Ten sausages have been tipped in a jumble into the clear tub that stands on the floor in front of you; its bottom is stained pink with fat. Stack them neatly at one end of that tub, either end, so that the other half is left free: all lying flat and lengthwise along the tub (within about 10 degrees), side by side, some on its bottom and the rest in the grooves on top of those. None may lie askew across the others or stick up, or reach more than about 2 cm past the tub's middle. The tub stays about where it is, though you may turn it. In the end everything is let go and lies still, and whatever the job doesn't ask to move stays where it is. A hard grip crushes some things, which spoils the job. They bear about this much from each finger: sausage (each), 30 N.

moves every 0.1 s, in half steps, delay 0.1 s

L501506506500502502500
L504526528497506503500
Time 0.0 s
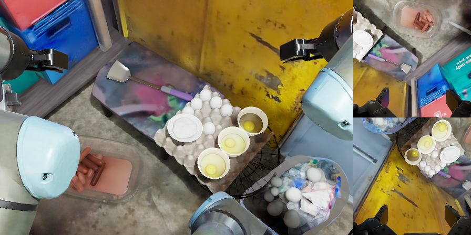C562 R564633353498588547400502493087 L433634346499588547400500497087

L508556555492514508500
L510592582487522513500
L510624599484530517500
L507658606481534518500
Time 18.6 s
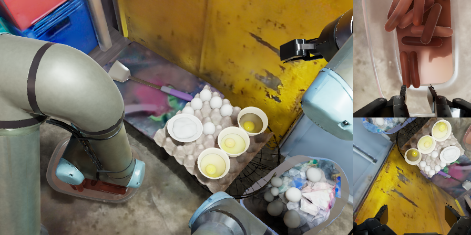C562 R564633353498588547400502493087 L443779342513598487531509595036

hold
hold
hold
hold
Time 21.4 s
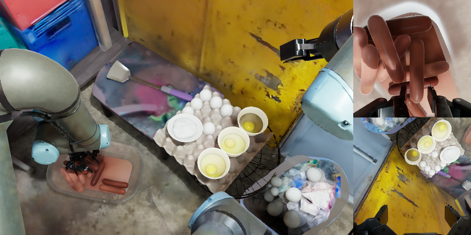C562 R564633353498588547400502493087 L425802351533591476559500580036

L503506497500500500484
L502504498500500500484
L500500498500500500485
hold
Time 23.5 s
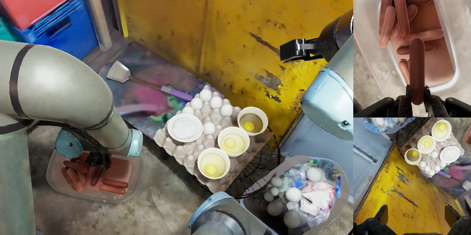C562 R564633353498588547400502493087 L441781346507596471550522584021

L539564501492474519500
L544576496490472524500
L545580492492470525500
L541576489494472525500
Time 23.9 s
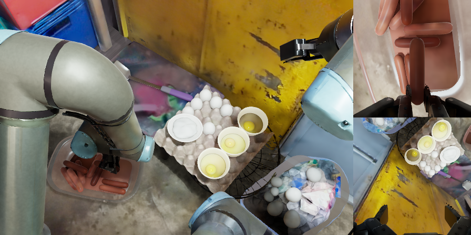C562 R564633353498588547400502493087 L448794345499594467531532590021

L533564489495476521500
L523542491499484514500
L509520496501494506500
L502504500
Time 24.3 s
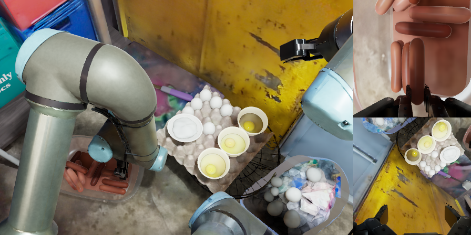C562 R564633353498588547400502493087 L453803344494594465517535592021

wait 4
L500508498
L501518496
L501524496
L501522496
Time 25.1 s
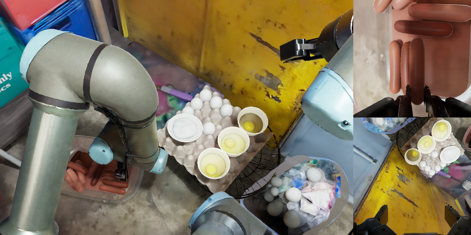C562 R564633353498588547400502493087 L452805343494593465518536592021

L500516498
L500512498
L500506500498500500506
L500504500498500500506
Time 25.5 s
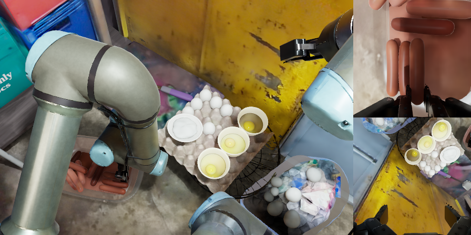C562 R564633353498588547400502493087 L452807343494593465518536592021

L500500500500500500505
L500498500
L501486504
L502476511
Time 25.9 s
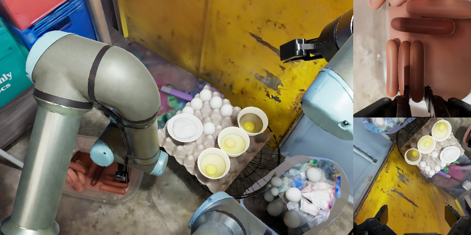C562 R564633353498588547400502493087 L452807343494593465518536592026

L488446506507486497510
L476426499513472495510
L462408494520458494509
L460408495519458496500
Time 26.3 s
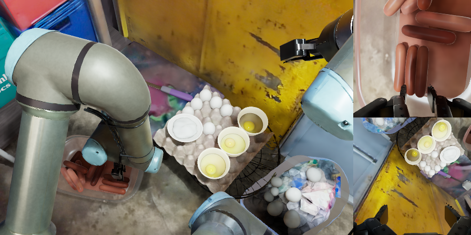C562 R564633353498588547400502493087 L449795343500596471506529595036

L453412491519458498500
L451418491518458500500
L466452494512472501500
L486480499506488499500
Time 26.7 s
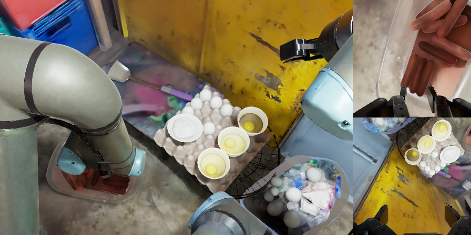C562 R564633353498588547400502493087 L441781342506598482481518596036

hold
hold
hold
hold
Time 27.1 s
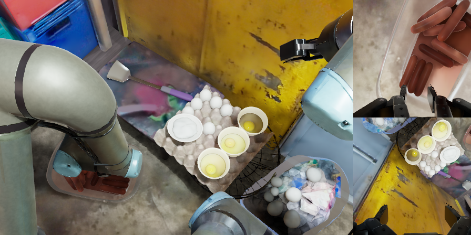C562 R564633353498588547400502493087 L441781342507598483481518597036

L498502498500496500500
L494508501500488502500
L485518503503476505500
L478528505505464507500
L472536504506454510500
L467542503506446512500
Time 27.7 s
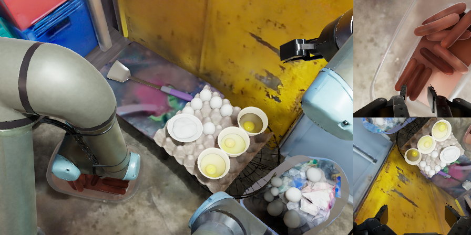C562 R564633353498588547400502493087 L438785342506599486462515591036

L463544500506442512500
L461546499508438510500
L460544495508436510500
L461542493508436508500
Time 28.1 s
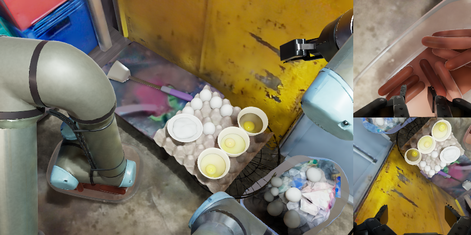C562 R564633353498588547400502493087 L431794342504600493429507570036

L463538492506440508500
L467534491507448506500
L471526491507456506500
L479520493505466503500
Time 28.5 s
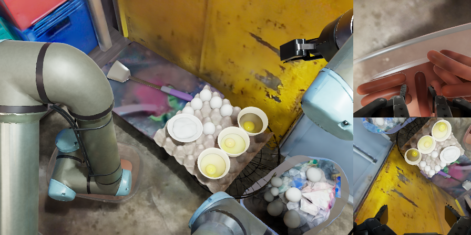C562 R564633353498588547400502493087 L425800341501600498409502542036

L487512495503478503500
L494506499502490502500
hold
hold
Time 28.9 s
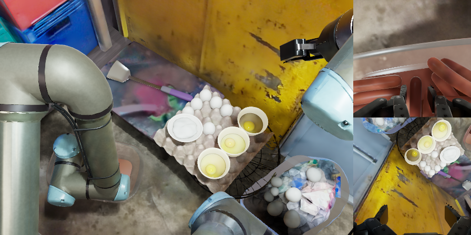C562 R564633353498588547400502493087 L423801340500600500406500533036

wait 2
L497508493500500500490
L495518485500500500490
L493518484500500500490
L496522491
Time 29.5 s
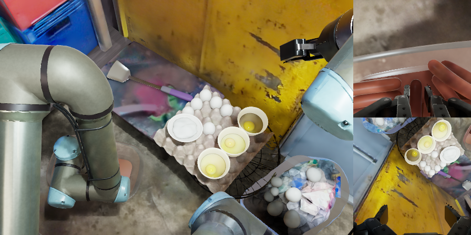C562 R564633353498588547400502493087 L423804338500600500406500533026

L498526500
L500534502
L500530502
L500522502
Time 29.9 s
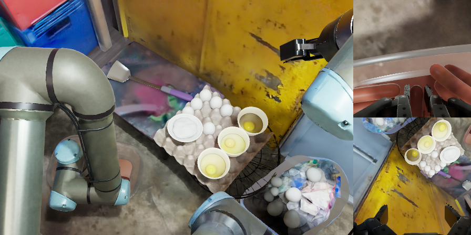C562 R564633353498588547400502493087 L422809338500600500406500533025

L500514502
L500506502500500498495
L500502500500500498495
L500500502500500500495
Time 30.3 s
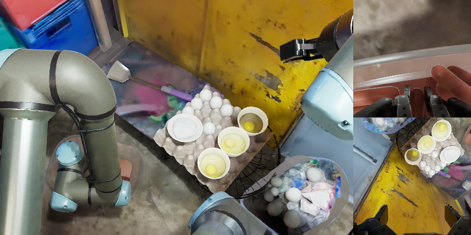C562 R564633353498588547400502493087 L422810338500600500406500533021

L500498502
L500492502
L500484502
L500462500
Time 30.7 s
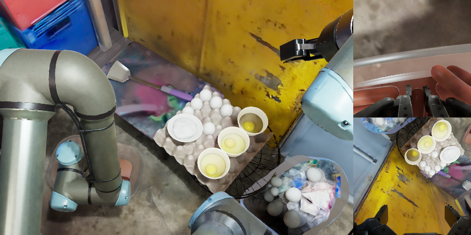C562 R564633353498588547400502493087 L422809338500600500406500533021

L500444500
L513426523506516501500
L524420547511532505500
L541418573515544507500
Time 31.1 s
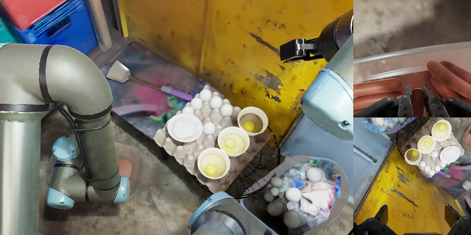C562 R564633353498588547400502493087 L424798342499600503409498541021

L547420584515542507500
L534450559509526504500
L514478528504512501500
hold
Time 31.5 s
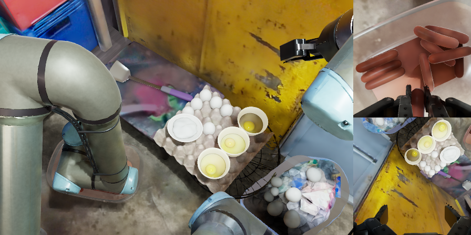C562 R564633353498588547400502493087 L430788352497599510418492557021

hold
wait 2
L500500502
L501502504502508500500
L504508509502518502500
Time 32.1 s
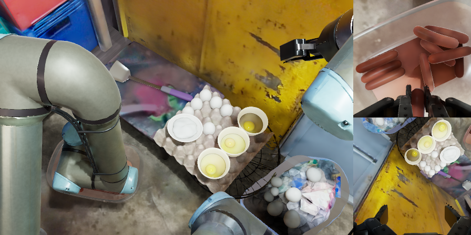C562 R564633353498588547400502493087 L430788353497599510419492558021

L506512512502530502500
L507516514502538502500
L509518516503546503500
L511522517503552503500
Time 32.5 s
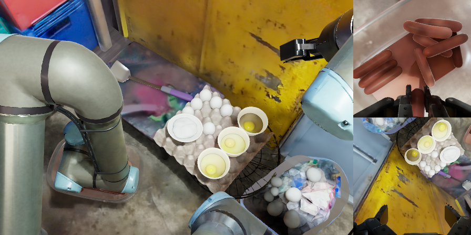C562 R564633353498588547400502493087 L431790355498599512434490574021

L510524519505556503500
L510524519505558503500
L510524519505558505500
L511524517505558507500
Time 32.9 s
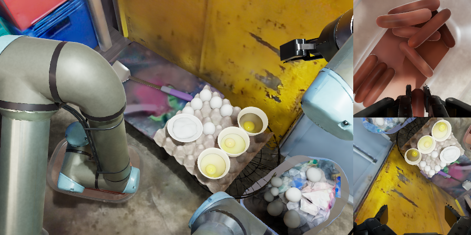C562 R564633353498588547400502493087 L433794359501599516464486592021

L511524517505556507500
L511524515507554506500
L511522515505550505500
L510520510505544505500
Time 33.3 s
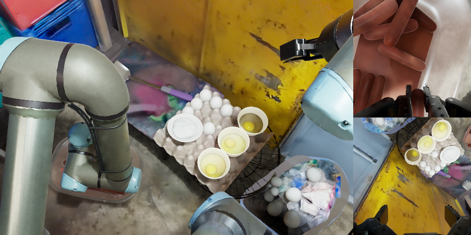C562 R564633353498588547400502493087 L435798362503598519498481598021

L506516510503536505500
L505512505503528503500
L503508503502516502500
L502504500502506500500
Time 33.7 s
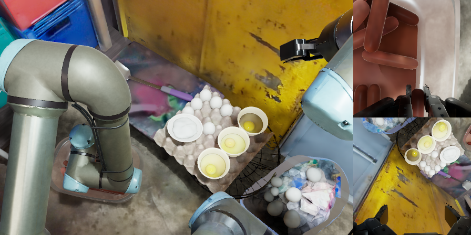C562 R564633353498588547400502493087 L436800364504598520517479596021

hold
hold
L498502498
L498502498
